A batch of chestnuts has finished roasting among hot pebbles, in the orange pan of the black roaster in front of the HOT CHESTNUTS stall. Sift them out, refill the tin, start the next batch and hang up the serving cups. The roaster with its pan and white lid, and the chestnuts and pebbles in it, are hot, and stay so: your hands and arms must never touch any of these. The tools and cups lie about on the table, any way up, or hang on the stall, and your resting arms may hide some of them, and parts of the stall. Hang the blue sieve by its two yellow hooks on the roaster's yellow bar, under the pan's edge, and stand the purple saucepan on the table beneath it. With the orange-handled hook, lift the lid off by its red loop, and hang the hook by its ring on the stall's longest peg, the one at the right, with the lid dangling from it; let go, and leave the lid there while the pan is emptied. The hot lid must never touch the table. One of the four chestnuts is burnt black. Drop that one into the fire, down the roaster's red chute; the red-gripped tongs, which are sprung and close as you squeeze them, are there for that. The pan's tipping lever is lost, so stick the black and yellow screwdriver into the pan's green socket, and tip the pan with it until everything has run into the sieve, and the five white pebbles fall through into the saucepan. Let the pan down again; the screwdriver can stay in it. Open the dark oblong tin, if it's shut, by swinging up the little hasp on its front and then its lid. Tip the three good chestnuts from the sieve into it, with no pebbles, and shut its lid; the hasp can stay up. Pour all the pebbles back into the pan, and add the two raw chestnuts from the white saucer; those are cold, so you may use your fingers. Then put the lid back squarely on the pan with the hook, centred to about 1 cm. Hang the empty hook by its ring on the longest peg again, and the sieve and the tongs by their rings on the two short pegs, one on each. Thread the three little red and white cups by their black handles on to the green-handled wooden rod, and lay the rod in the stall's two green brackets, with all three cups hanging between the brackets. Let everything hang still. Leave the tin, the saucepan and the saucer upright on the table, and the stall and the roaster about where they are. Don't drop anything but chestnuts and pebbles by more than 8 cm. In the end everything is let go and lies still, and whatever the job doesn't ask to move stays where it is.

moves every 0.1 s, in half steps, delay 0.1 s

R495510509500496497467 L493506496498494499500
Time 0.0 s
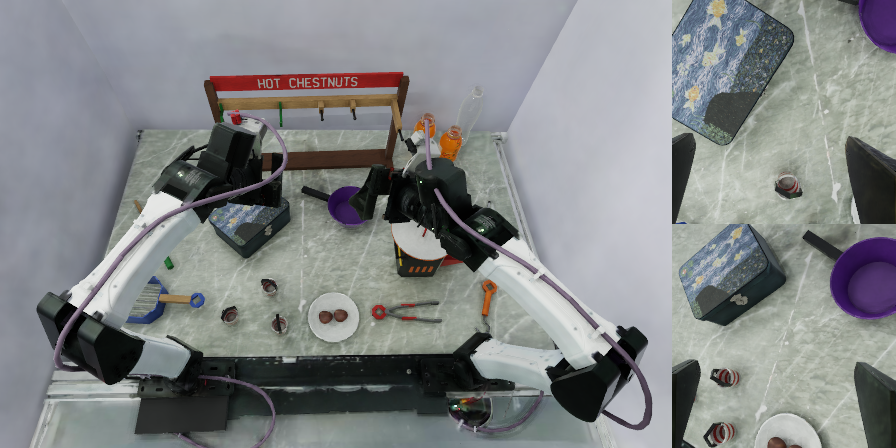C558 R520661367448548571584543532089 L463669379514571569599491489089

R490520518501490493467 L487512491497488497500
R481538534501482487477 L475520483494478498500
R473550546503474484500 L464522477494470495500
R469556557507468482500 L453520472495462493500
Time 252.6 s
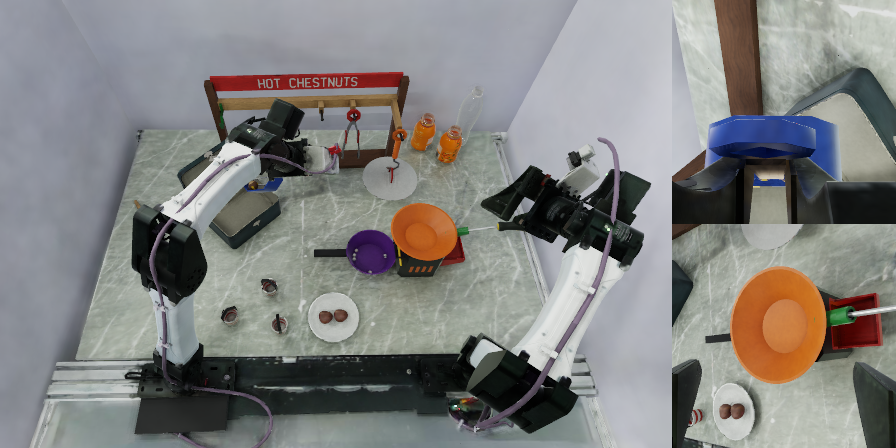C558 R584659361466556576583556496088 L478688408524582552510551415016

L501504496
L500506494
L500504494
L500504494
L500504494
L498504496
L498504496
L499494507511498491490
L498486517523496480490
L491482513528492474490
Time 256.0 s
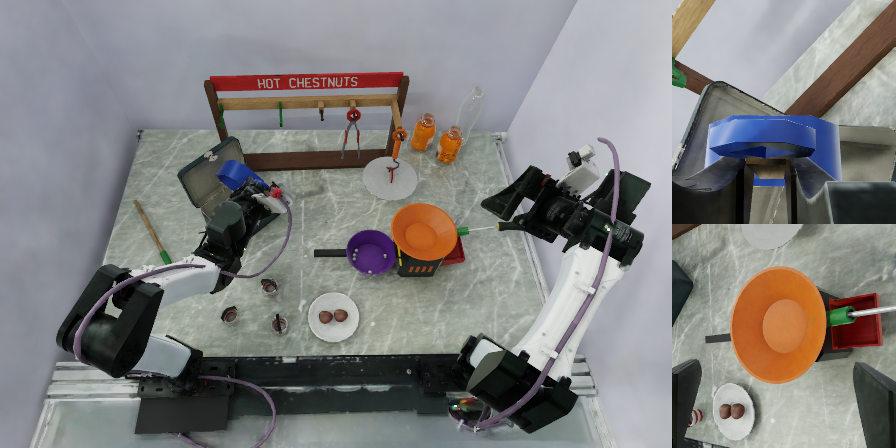C558 R584659361466556576583556496088 L459685395521503598572567482016

L482470471542484473490
L483472474534488476490
L486470477527492481490
L489472480522494484490
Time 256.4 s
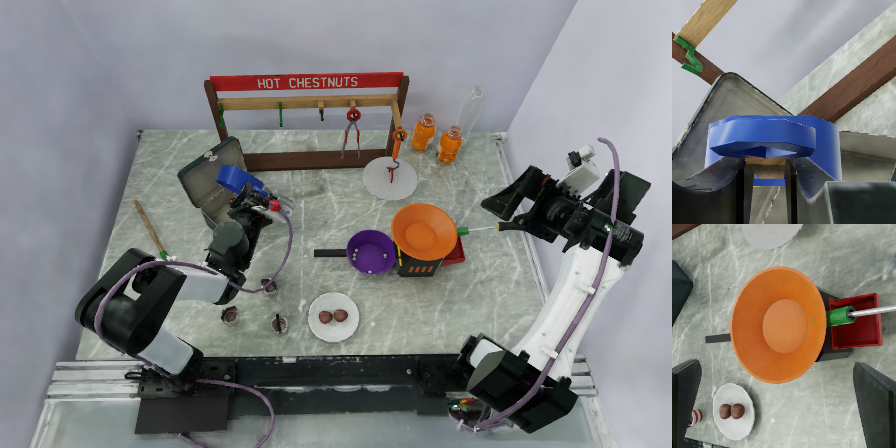C558 R584659361466556576583556496088 L458686392515490598577564494016

L493482481519496487490
L496498480512498492490
L495506482508498494490
L493496483508498494490
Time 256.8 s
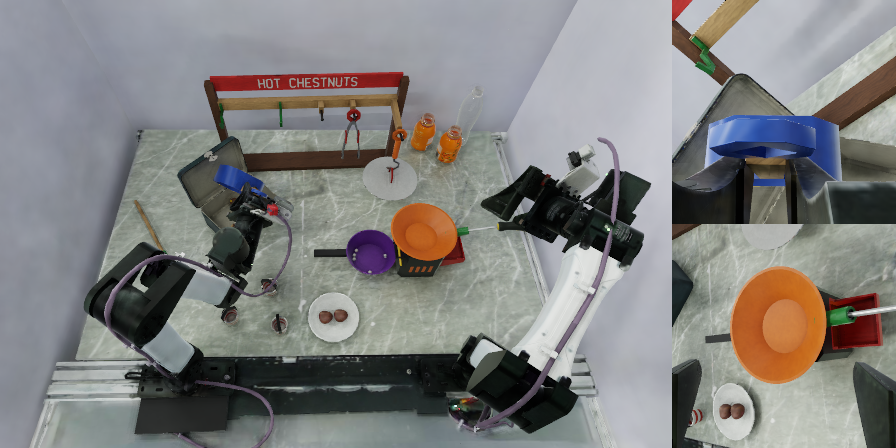C558 R584659361466556576583556496088 L458686391513485598579561499016

L495488485509500492490
L496490486508500494490
L496492486507500495490
L498494487505500497490
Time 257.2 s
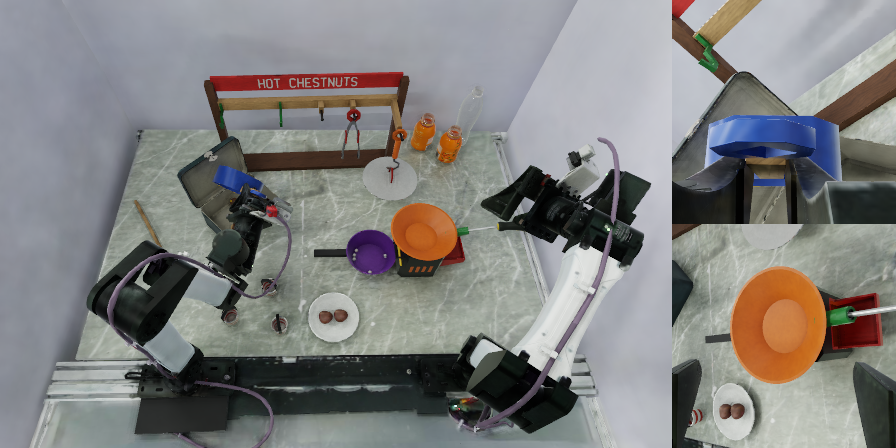C558 R584659361466556576583556496088 L457685391512483598580560501016

L498496487505502497490
L498496490
L498496493
L500496497
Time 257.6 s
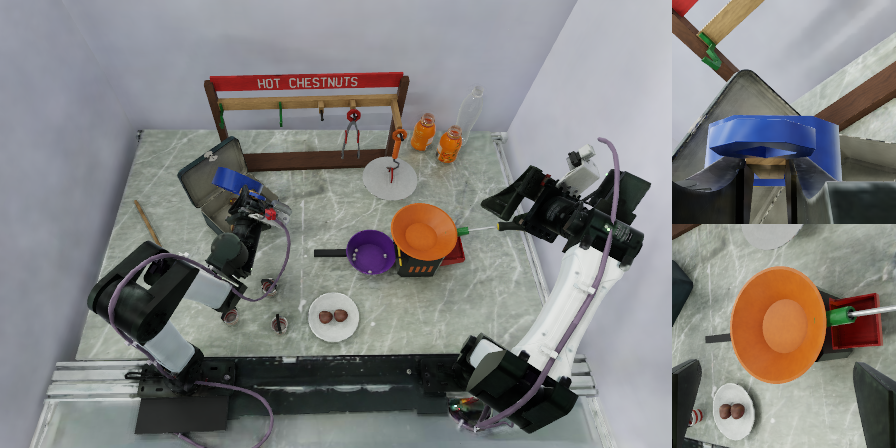C558 R584659361466556576583556496088 L457685389512481598580560502016

hold
hold
hold
hold
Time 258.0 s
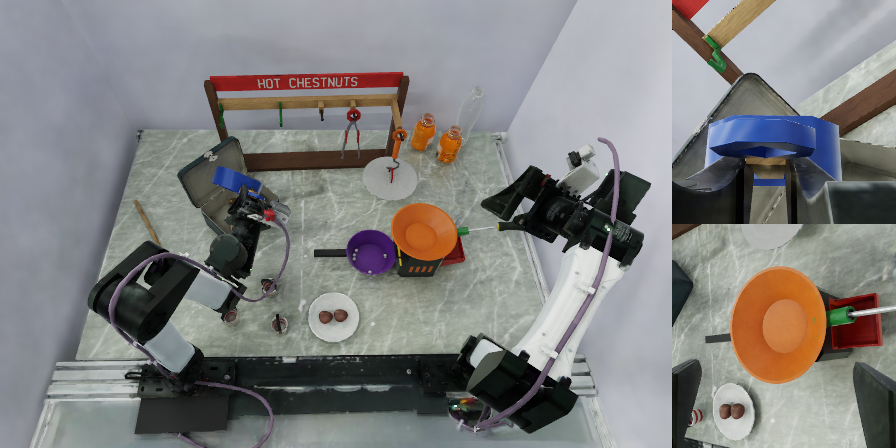C558 R584659361466556576583556496088 L457684389511480597581559503016

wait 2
L495506503489496498490
L490510505477490496490
L510504519472488486490
L532488536473486476490
L557472553481488470490
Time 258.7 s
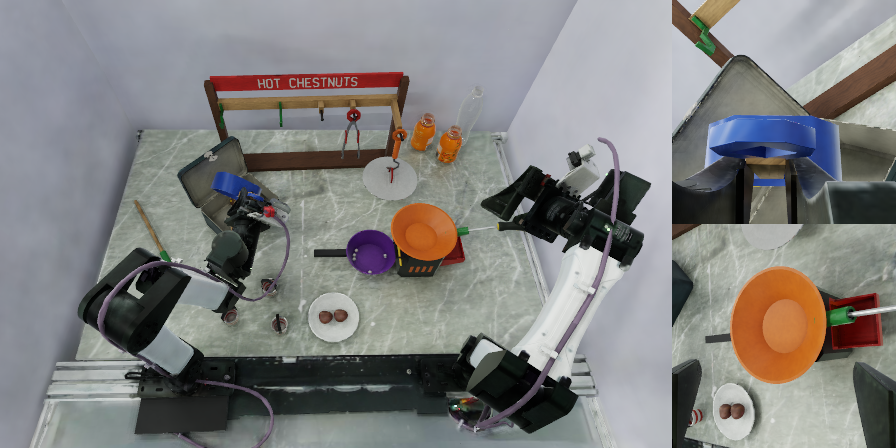C558 R584659361466556576583556496088 L457686390509488599582557500016

L564470558482490471490
L544486544484492478490
L531500535485492484490
L520504526485492487490
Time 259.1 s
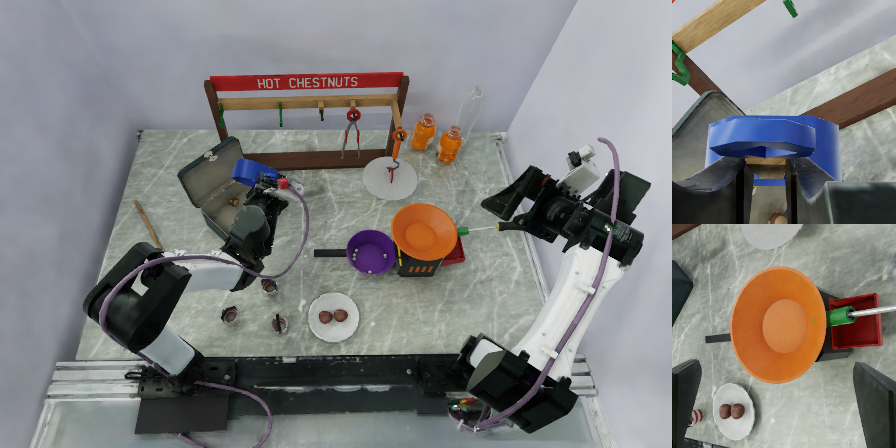C558 R584659361466556576583556496088 L466681397505492600589546499016

L521502524486490485490
L523494525489492485490
L523494525488490484490
L525498527486490485490
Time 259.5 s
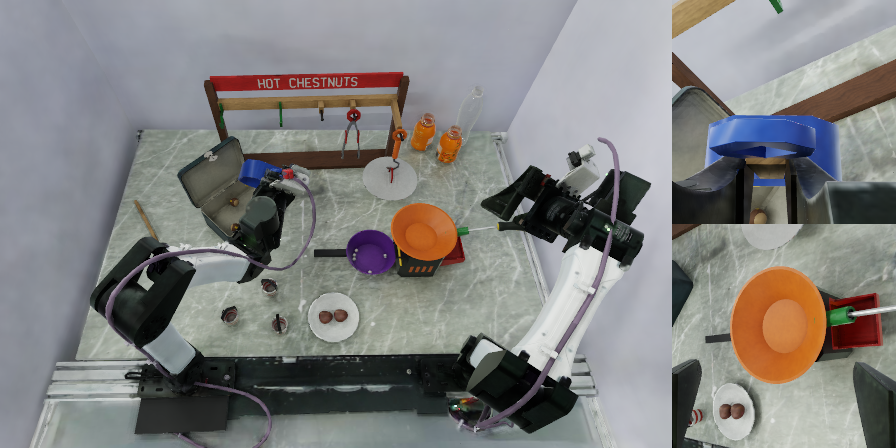C558 R584659361466556576583556496088 L469682400503498600591541499016

L526498528485490484490
L530498529485490481490
L533508529480492480490
L537516527479492479490
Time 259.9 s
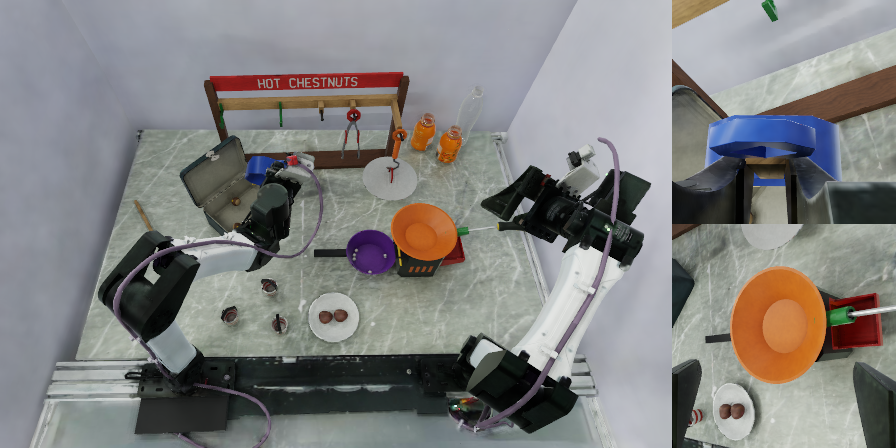C558 R584659361466556576583556496088 L471681405497502600594535502016

L540526527474492478490
L546536527470492477490
L549544526464490477490
L546534529466486475490
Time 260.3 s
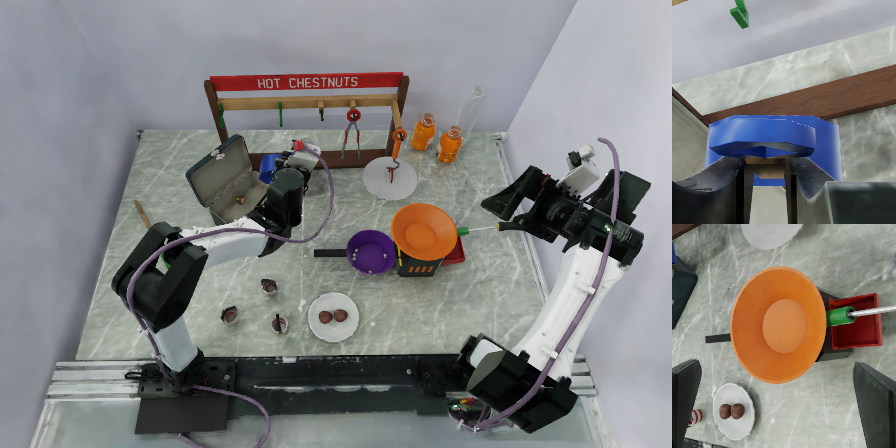C558 R584659361466556576583556496088 L477683410495511599597525502016

L552524535467486471490
L562524538467488471490
L562532530466490473490
L555542522464490474490
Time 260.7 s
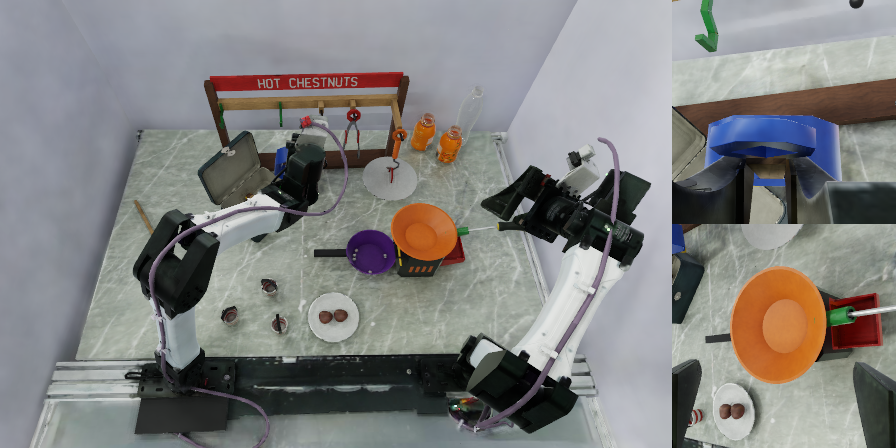C558 R584659361466556576583556496088 L484681419491521597599512507016

L548530521469492478490
L543502527479492479490
L536480529489494482490
L526480528493496486490
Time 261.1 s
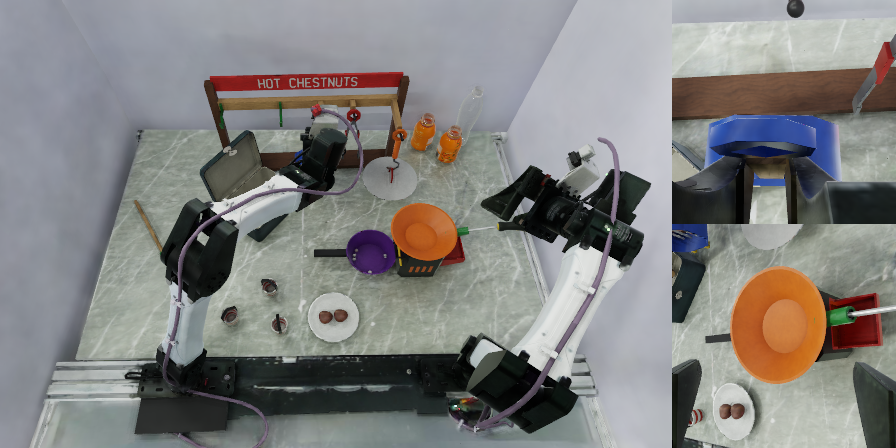C558 R584659361466556576583556496088 L493686424491534594600502509016

L515488526494496492490
L509496526494498495490
L504496520
L497494516
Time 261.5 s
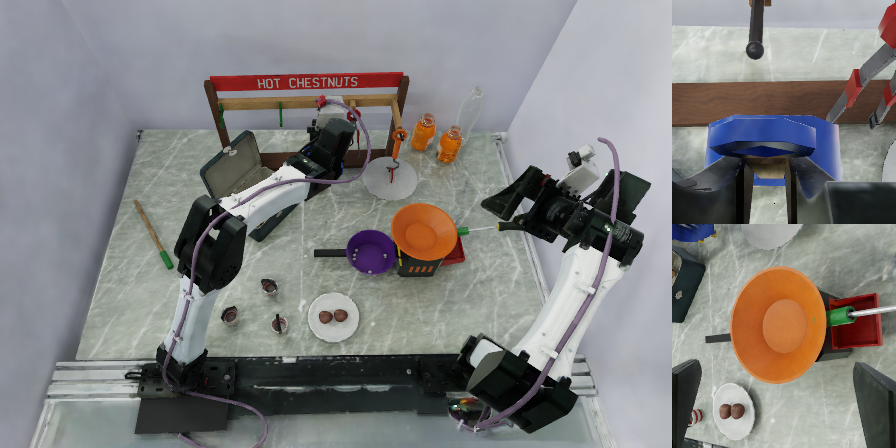C558 R584659361466556576583556496088 L497686428493536593600497509016

L490488518500496497490
L487484524503494497490
L486484525503494497490
L488484526503494497490
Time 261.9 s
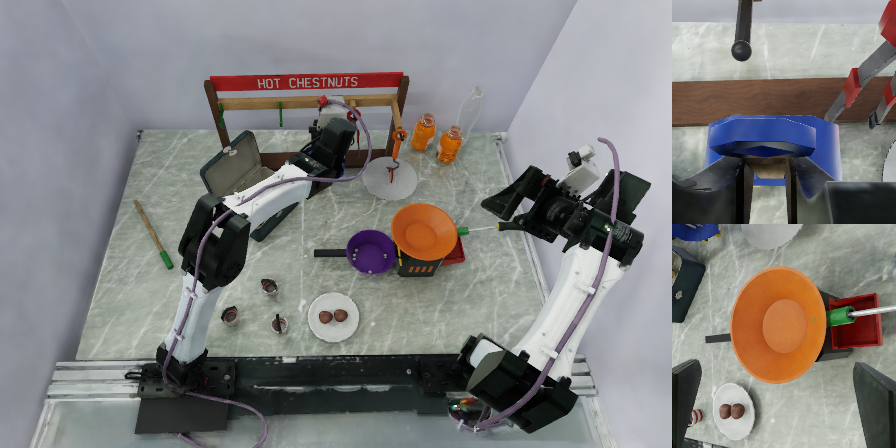C558 R584659361466556576583556496088 L497688430493537593600498509016

L488482526503494497490
L490478521503494497490
L490476515
L489476509
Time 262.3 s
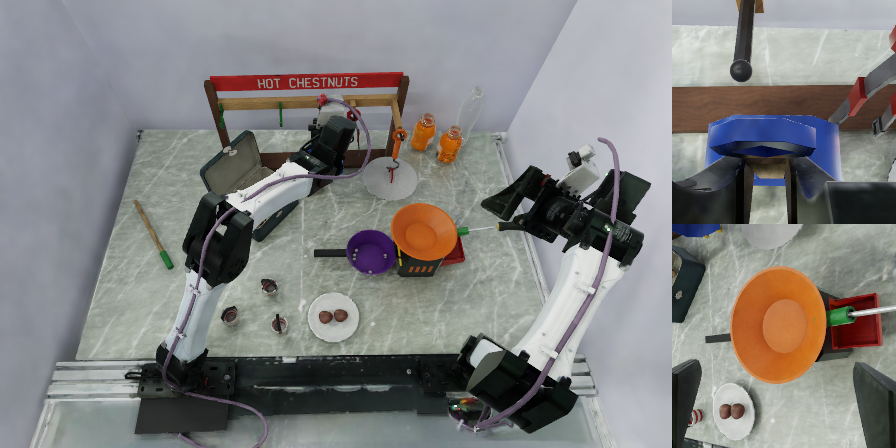C558 R584659361466556576583556496088 L497689433492537593599497510016

L489478506
L489478506
L489480506
L490488505
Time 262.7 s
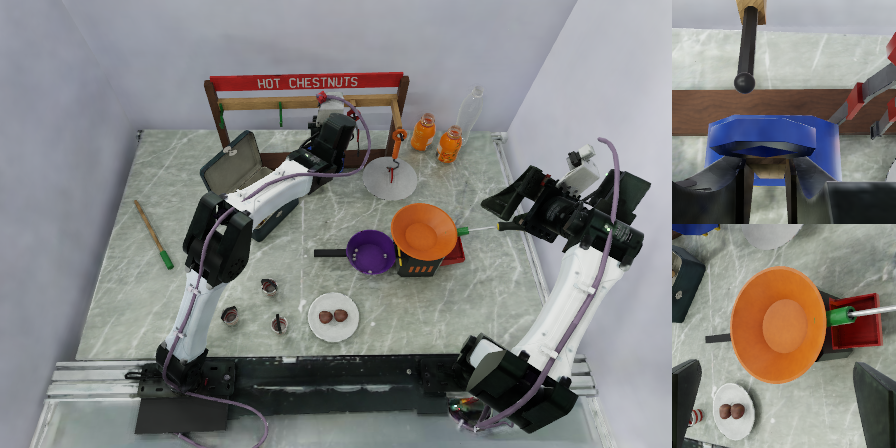C558 R584659361466556576583556496088 L497688433492537593599496510016

L492496501
L496502499
hold
hold
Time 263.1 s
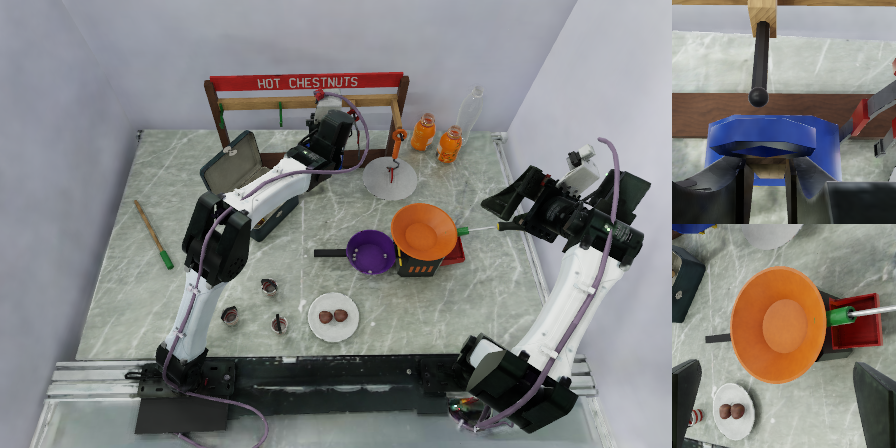C558 R584659361466556576583556496088 L496687434491537593599496511016

hold
hold
hold
hold
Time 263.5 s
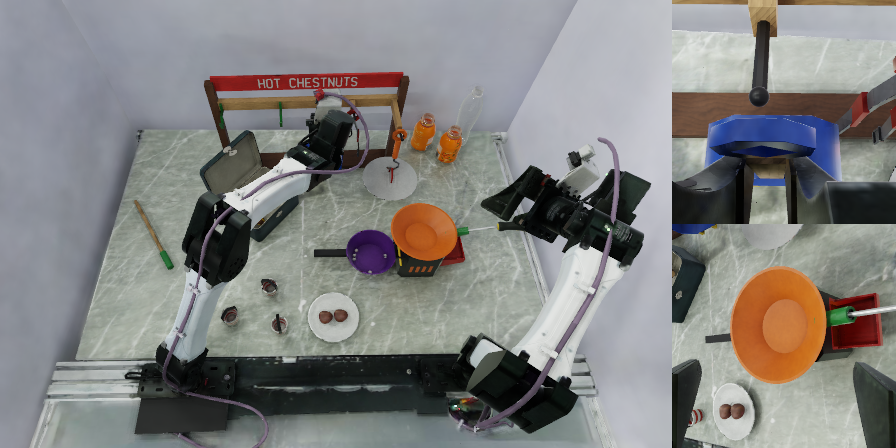C558 R584659361466556576583556496088 L496687434491537592599496511016

hold
hold
hold
hold
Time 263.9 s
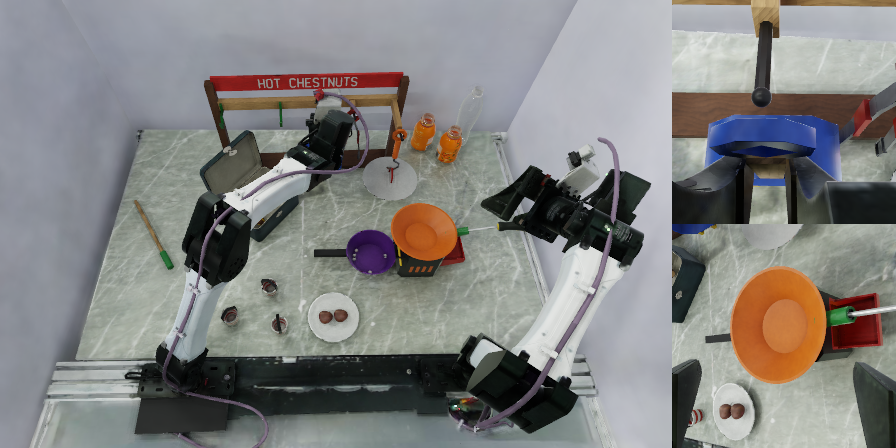C558 R584659361466556576583556496088 L496687434490537593599496512016

hold
hold
hold
hold
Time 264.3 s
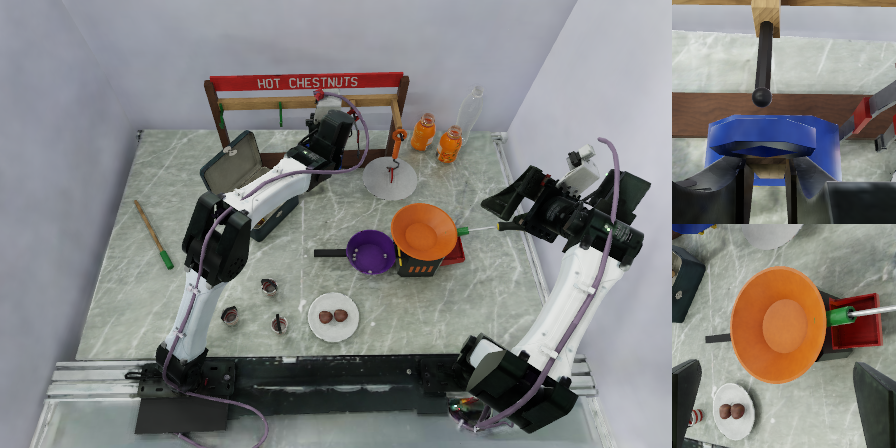C558 R584659361466556576583556496088 L496687434490537593599496512016

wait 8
L500502503
L498502509
L498504511
L497504516
L497504521
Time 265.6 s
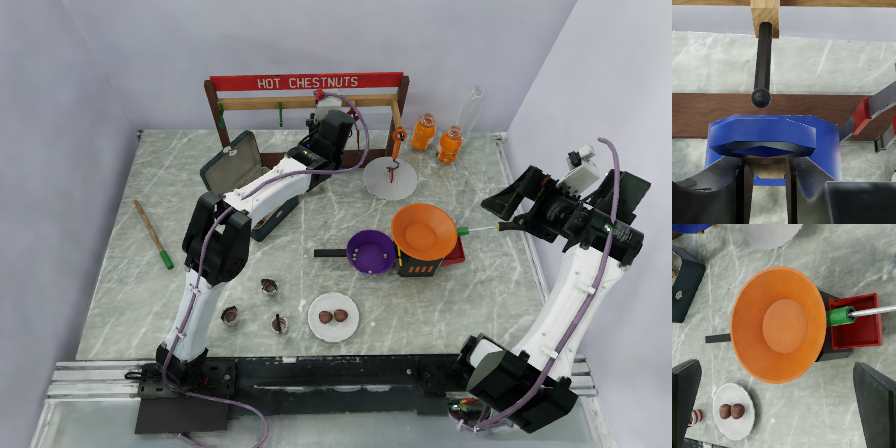C558 R584659361466556576583556496088 L496688434490537592599497512016

L495498524
L496490529
L495488530
L496490531
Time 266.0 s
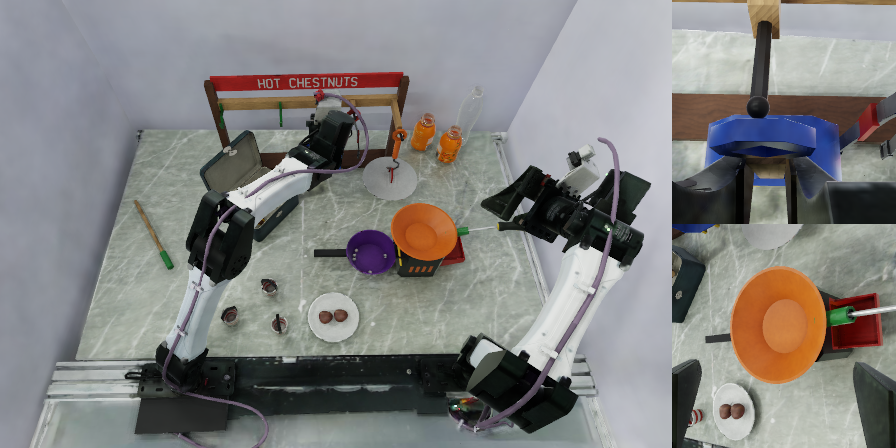C558 R584659361466556576583556496088 L495689436489537592599496513016

L496500531
L498506530
L499508528497506500490
L499506523497506500490
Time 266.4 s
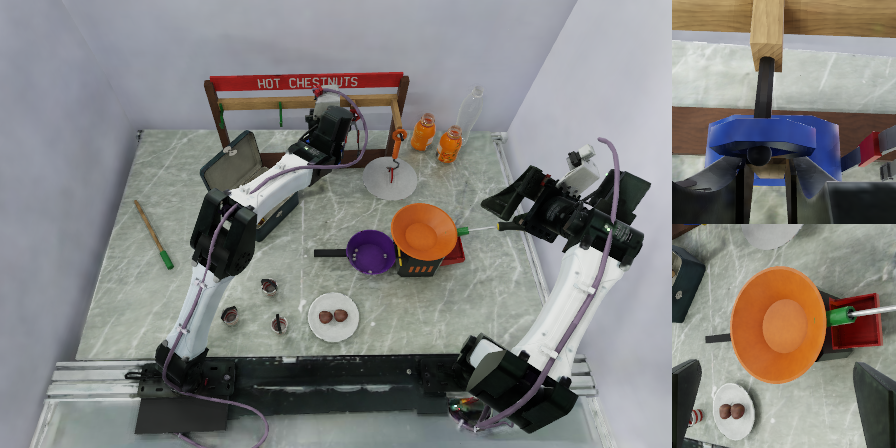C558 R584659361466556576583556496088 L495689441489536593599495514016

L500502521499506502490
L500502521
L499502523
L500502518
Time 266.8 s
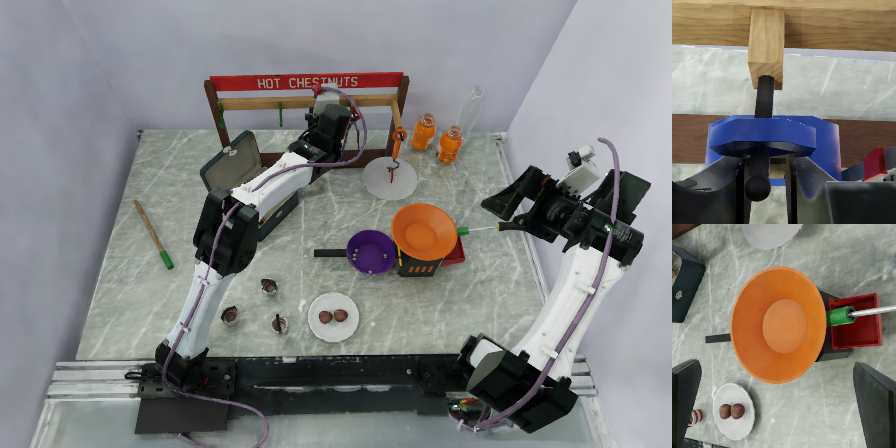C558 R584659361466556576583556496088 L495690443489535593599495514016

L499502513
L501500508
L502500507
L502500507
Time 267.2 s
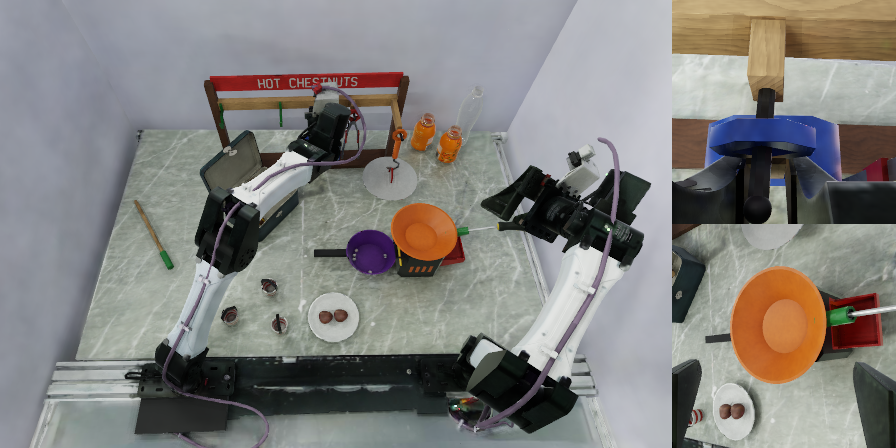C558 R584659361466556576583556496088 L494690444489535593599495514016

L502500507
L500502506
hold
hold
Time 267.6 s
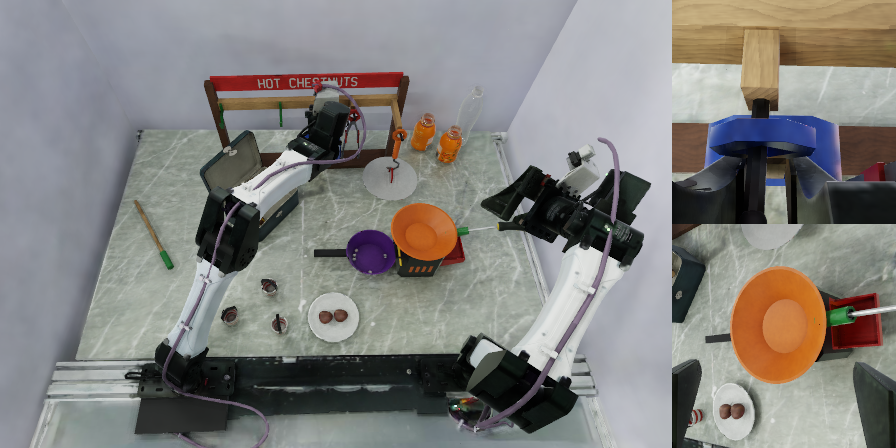C558 R584659361466556576583556496088 L495690445490535593599495512016

hold
hold
hold
L498500499500498500527
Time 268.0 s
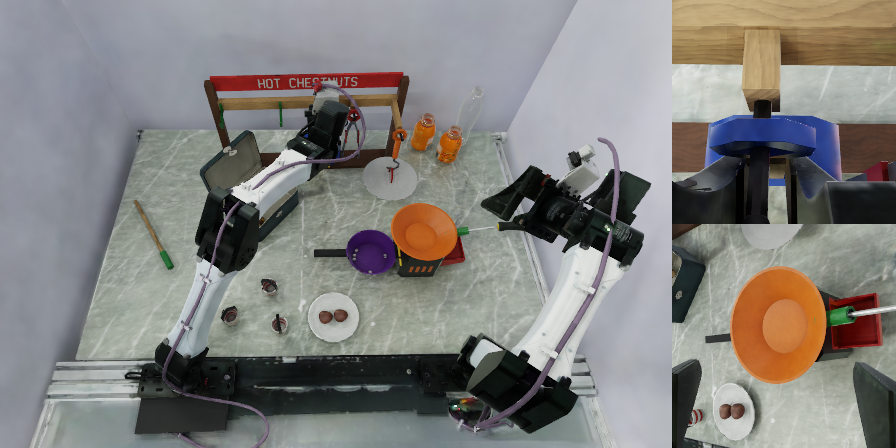C558 R584659361466556576583556496088 L494690445491536593599496511016

L498500499501498498527
L499490486500498500525
L500484473
L499474459
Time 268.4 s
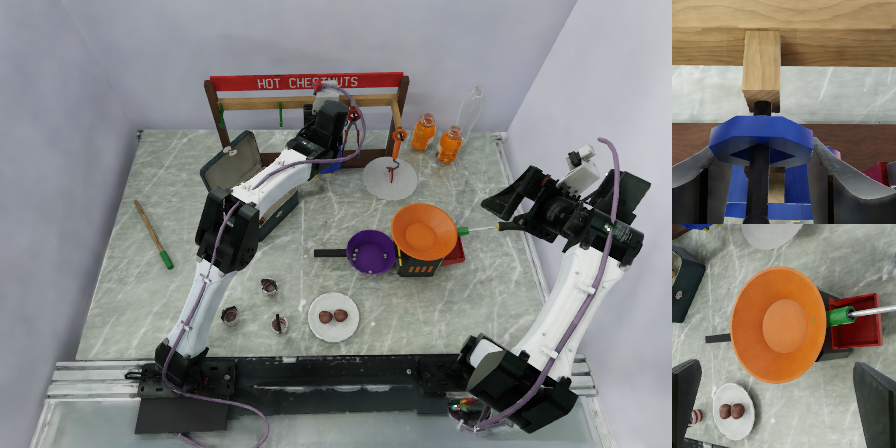C558 R584659361466556576583556496088 L495690445491536593599496511042

L496466446497496500500
L504442435501500498500
L516416427504504495500
L512416420504518495512
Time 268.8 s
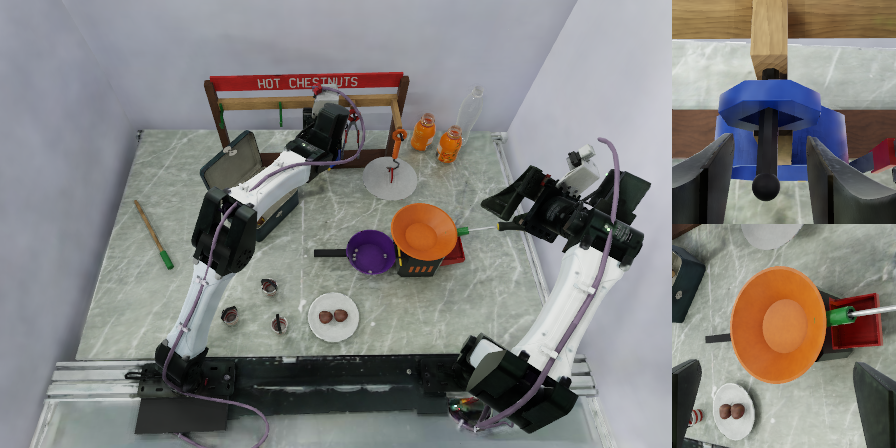C558 R584659361466556576583556496088 L494690441491538592599498511042

L500426421501528496512
L467456429497536497509
L448474441497542497500
L440486459498538499500
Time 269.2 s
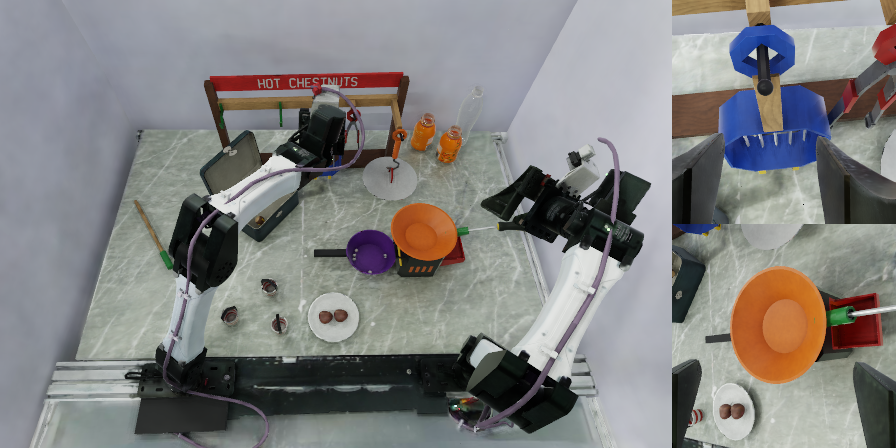C558 R584659361466556576583556496088 L494682429503540592600497498054

L432488465503536497500
L439486463505538494500
L440488453507542492500
L461478463508534494500
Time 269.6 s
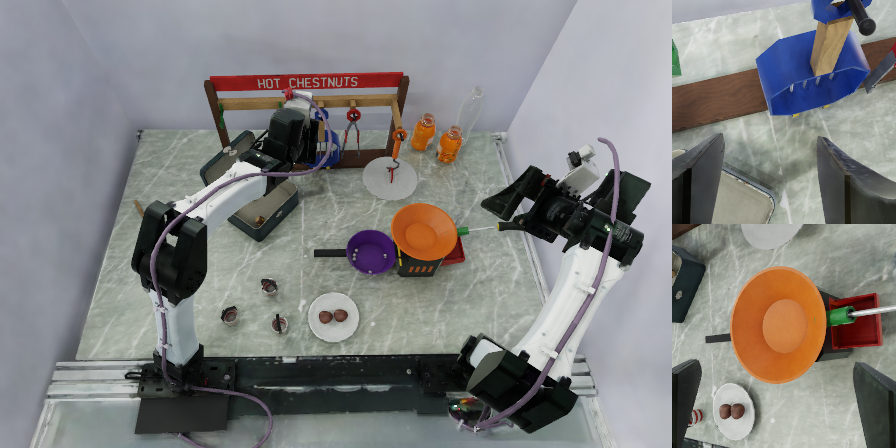C558 R584659361466556576583556496088 L480684425515544589599497485054

L461476466512528492500
L461484463512526492500
L444502451509524492500
L450498459508518494500
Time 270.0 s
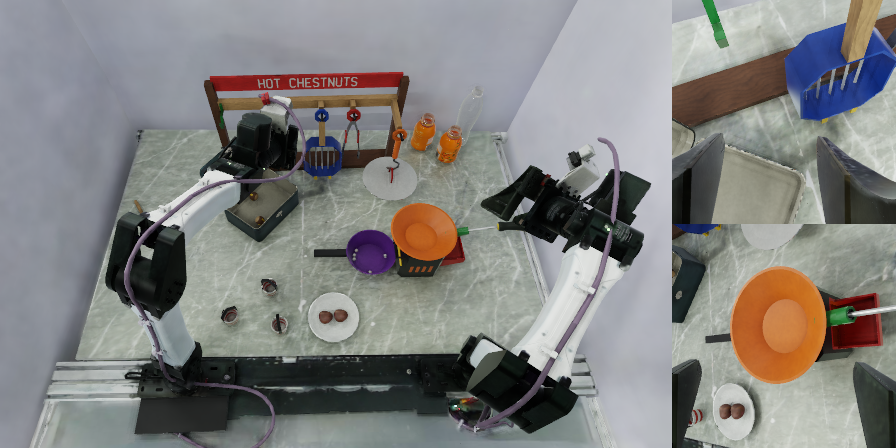C558 R584659361466556576583556496088 L471684421526543587596494474054

L455486461515518492500
L468482454521522491500
L464490434522524490500
L455490427522522490500
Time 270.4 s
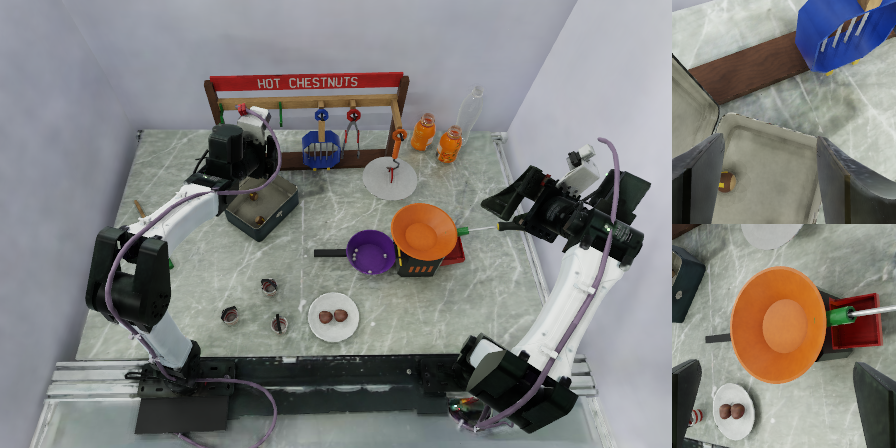C558 R584659361466556576583556496088 L460687414532540586594492468054

L464484434522520490500
L470480431523520488500
L472484425522522487500
L467492416520522486500
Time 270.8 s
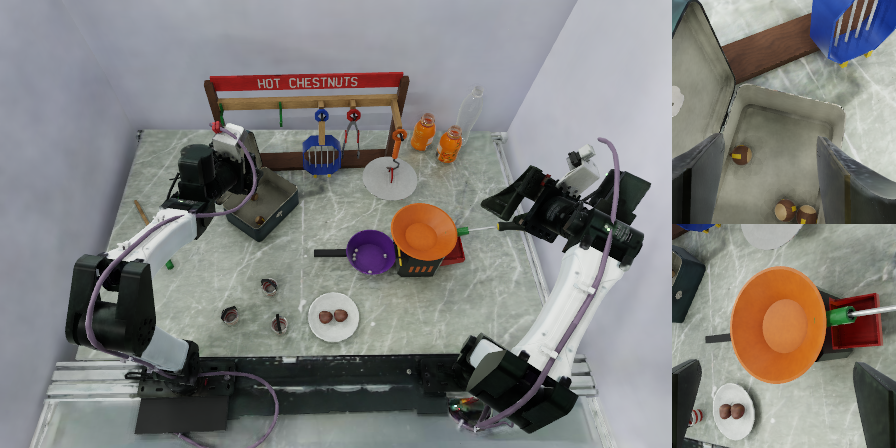C558 R584659361466556576583556496088 L453687406538533587593490463054

L481490436516520490500
L476490442516520490500
L469496444516520490500
L449508431515518489500
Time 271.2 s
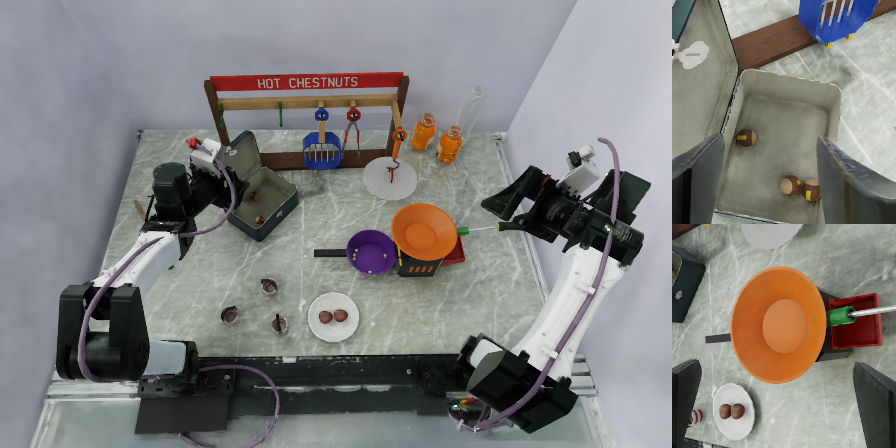C558 R584659361466556576583556496088 L446685398544524587590488458054

L465508440511516491500
L467504453512522492500
L462506464512526492500
L468516470509524492500
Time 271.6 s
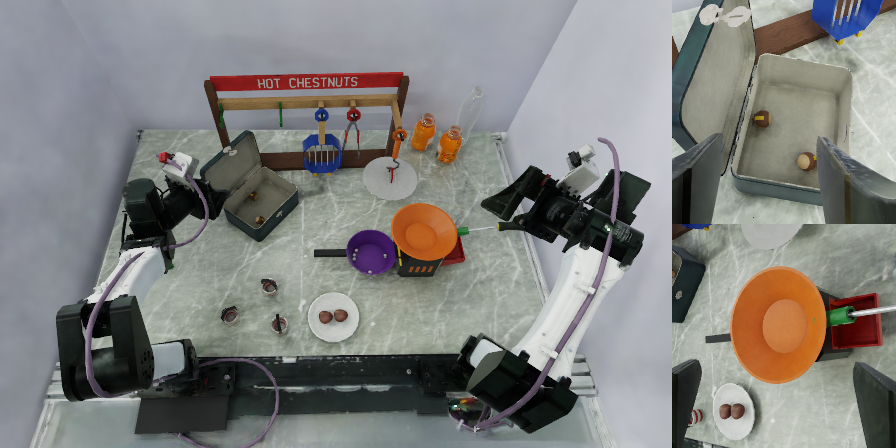C558 R584659361466556576583556496088 L435685392547518587588486455054

L465536485502522491500
L480546496497526492500
L479548503497524492500
L480528504500518494500
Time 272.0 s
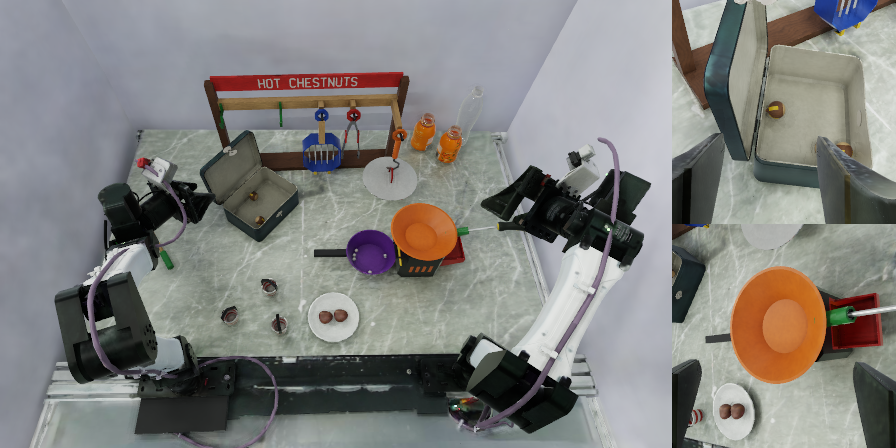C558 R584659361466556576583556496088 L425692393553517583585480450054

L489506506505516497500
L496498507506514500500
L492504509504512498500
L492512506501510498500
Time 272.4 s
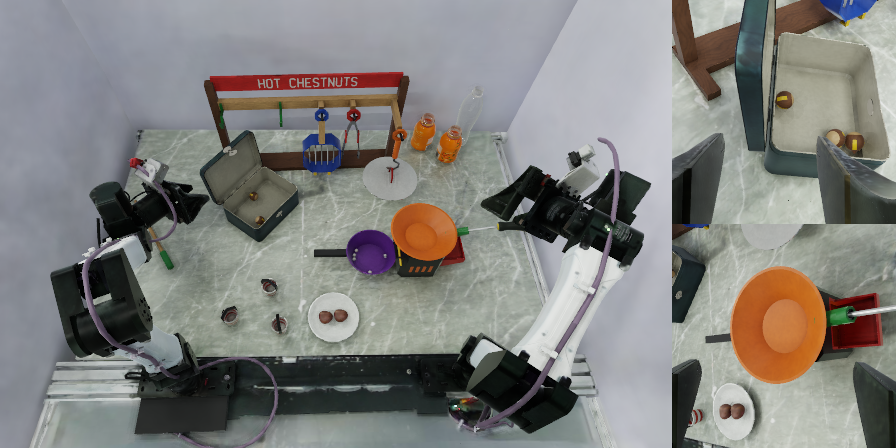C558 R584659361466556576583556496088 L422693395556515581582480447054

L495514503500508497500
L496510502500508497500
L497506503501508498500
L496506502501506498500
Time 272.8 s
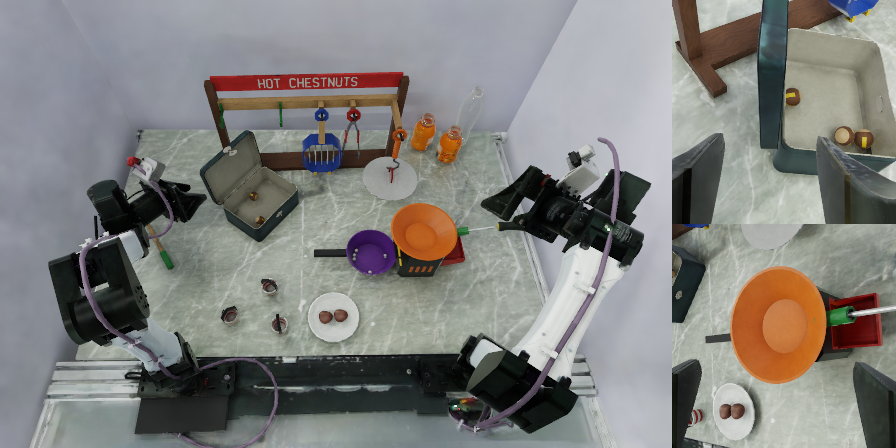C558 R584659361466556576583556496088 L420696397557516581582478446054

L497508500501506498500
L501506498500506497500
L504502495501506498500
L507500495501506498500
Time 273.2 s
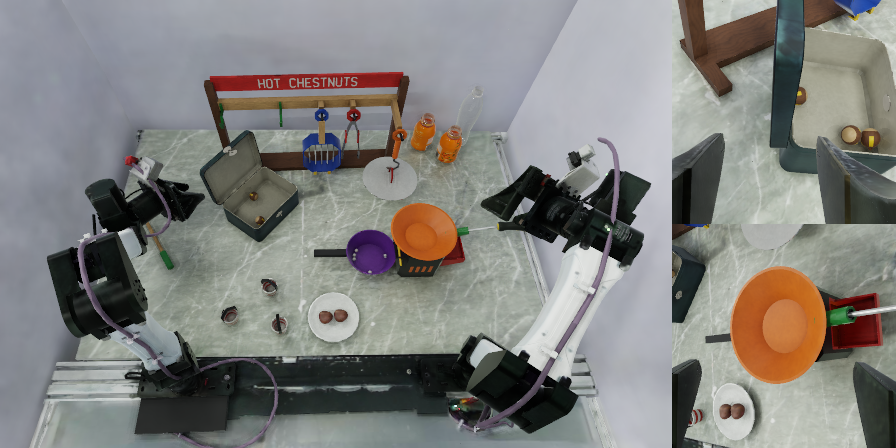C558 R584659361466556576583556496088 L419697398557516580581477446054

L507500492501506498500
L507500492501506498500
L507500492
L505500494
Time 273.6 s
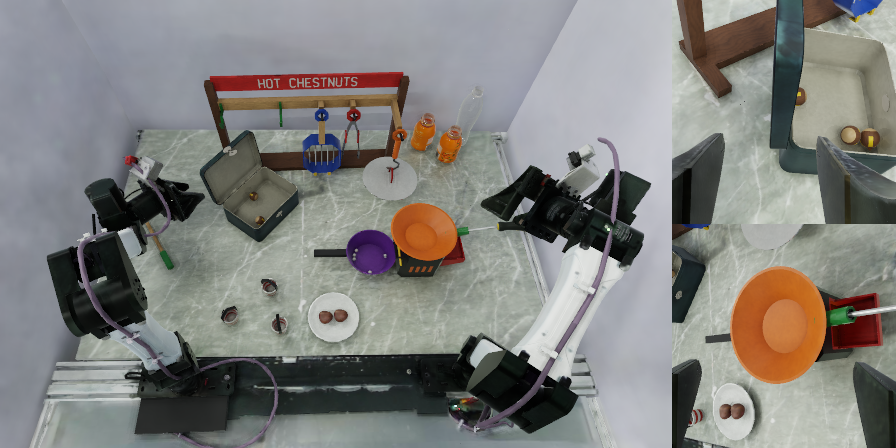C558 R584659361466556576583556496088 L419697398558515580581477446054

L504502495
L503502497
L503504497
L501504498
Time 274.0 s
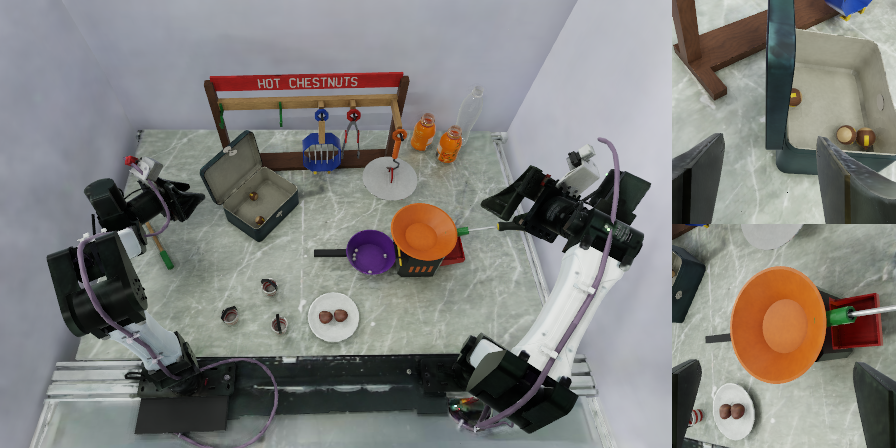C558 R584659361466556576583556496088 L419696397560514579580478444054

L501504498
L501504498
L501504498
L501504498
